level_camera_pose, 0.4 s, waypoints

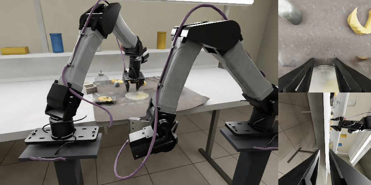R 50 335 571, -14 16 98, -2 -99 16, 22. L -36 322 865, -11 94 32, 95 0 32, 49. Camera 337, 0 37 93, 100 0 0
R512584393486516598498401516022 L491581466489594532595500532049

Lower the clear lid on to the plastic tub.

R513584393486517598498401516022 L494581458489594532595500532050
